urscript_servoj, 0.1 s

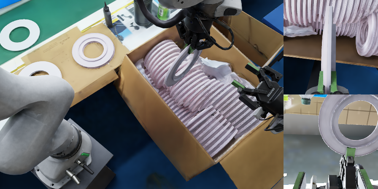R joints -6 18 6 -131 93 94 26, 508 -37 259, 8 100 1, -99 8 -13, 71. L joints -74 -18 51 -128 16 116 -24, 462 137 297, 2 0 -100, -11 -99 0, 10. Camera 35 -7 863, 33 26 -91, 62 -78 0
servoj([-0.0979, 0.3061, 0.1127, -2.2914, 1.6315, 1.6392, 0.4456]) # right
rq_move(55) # right
servoj([-1.2990, -0.3170, 0.8831, -2.2327, 0.2785, 2.0307, -0.4219]) # left
rq_move(228) # left

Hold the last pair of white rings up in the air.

servoj([-0.0475, 0.3219, 0.1549, -2.2669, 1.7041, 1.7136, 0.4420]) # right
rq_move(54) # right
servoj([-1.2754, -0.3685, 0.8434, -2.1890, 0.2921, 1.9246, -0.4479]) # left
rq_move(255) # left
